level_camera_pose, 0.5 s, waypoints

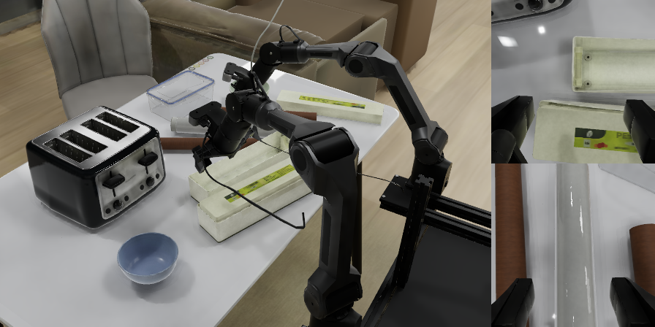R -42 850 1399, -54 84 2, 12 5 99, 58. L -70 765 1035, -32 88 36, 75 1 66, 71. Camera 939, 0 60 80, 100 0 0
R490713600446584502512505599058 L483691509468588536575501566071

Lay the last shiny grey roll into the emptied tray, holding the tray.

R486719600448585507513500599058 L483691509468588536575501566070
